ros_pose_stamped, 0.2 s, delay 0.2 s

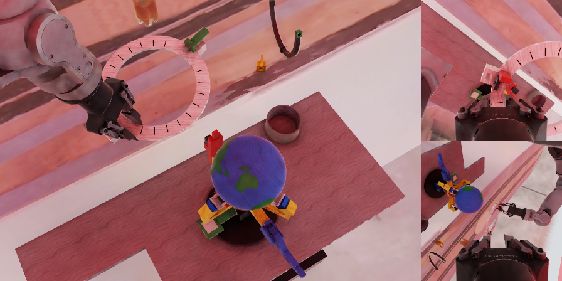R 403 -279 371, 13 94 -31, -38 34 86, 25. L 436 223 204, 14 -28 -95, 97 -17 19, 24. Camera 99 29 882, 45 8 -89, 18 -98 0
right_pose: {position: {x: 0.4031, y: -0.2793, z: 0.3715}, orientation: {x: -0.121, y: 0.802, z: 0.561, w: 0.167}}
right_gripper: {position: 0.0252}
left_pose: {position: {x: 0.4363, y: 0.2233, z: 0.2036}, orientation: {x: 0.764, y: 0.626, z: -0.036, w: 0.152}}
left_gripper: {position: 0.0238}

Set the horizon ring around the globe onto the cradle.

right_pose: {position: {x: 0.4031, y: -0.2792, z: 0.3714}, orientation: {x: -0.121, y: 0.802, z: 0.561, w: 0.167}}
right_gripper: {position: 0.0255}
left_pose: {position: {x: 0.4075, y: 0.1344, z: 0.2616}, orientation: {x: 0.871, y: 0.461, z: -0.007, w: 0.169}}
left_gripper: {position: 0.0000}
